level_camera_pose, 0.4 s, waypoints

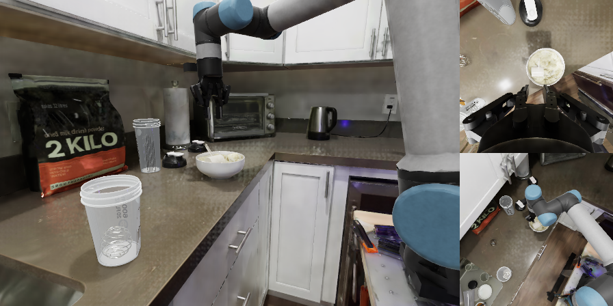R -52 59 766, 6 100 -5, 78 -1 63, 34. Camera 276, 0 23 97, 100 0 0
R487515441506600495578499563034

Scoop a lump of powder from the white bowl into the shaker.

R481529451506600494574500567034
